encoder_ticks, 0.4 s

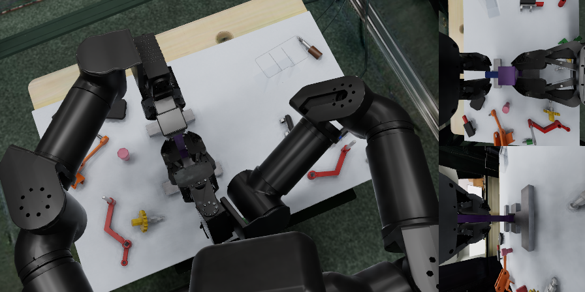R joints -84 -20 123 -124 90 32 99, 427 7 102, 87 -1 -50, 1 100 0, 20. L joints -89 9 -92 -52 -10 -46 -82, 512 8 93, 0 0 -100, 1 100 0, 20. Camera 131 40 1046, 25 -12 -96, -39 -92 1
1095,1819,3450,642,3075,2410,3175,20,1038,2156,998,1451,1938,1519,1113,20

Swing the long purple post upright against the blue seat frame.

1095,1819,3450,642,3075,2410,3175,0,1044,2151,994,1455,1926,1521,1125,0
